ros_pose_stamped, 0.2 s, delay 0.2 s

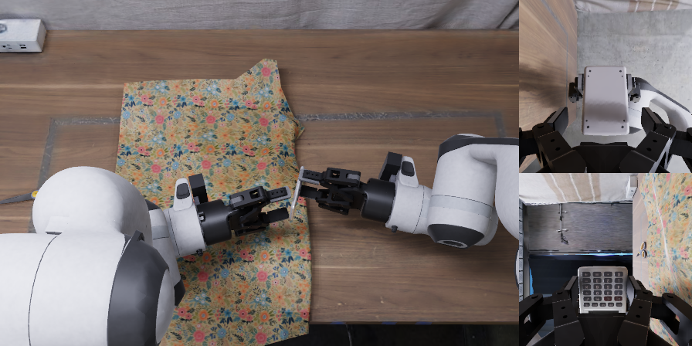R 499 -59 196, 26 97 1, 0 1 -100, 53. L 461 -19 196, 26 -97 0, 0 0 100, 83. Camera 35 32 1146, 46 -1 -89, -1 -100 0
right_pose: {position: {x: 0.4987, y: -0.0592, z: 0.1958}, orientation: {x: -0.698, y: 0.093, z: -0.089, w: 0.704}}
right_gripper: {position: 0.0532}
left_pose: {position: {x: 0.4605, y: -0.0194, z: 0.1959}, orientation: {x: 0.699, y: 0.094, z: 0.093, w: 0.702}}
left_gripper: {position: 0.0828}

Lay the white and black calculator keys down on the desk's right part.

right_pose: {position: {x: 0.4985, y: -0.0592, z: 0.1960}, orientation: {x: -0.698, y: 0.093, z: -0.089, w: 0.704}}
right_gripper: {position: 0.0132}
left_pose: {position: {x: 0.4570, y: -0.0270, z: 0.1960}, orientation: {x: 0.699, y: 0.092, z: 0.089, w: 0.704}}
left_gripper: {position: 0.0829}
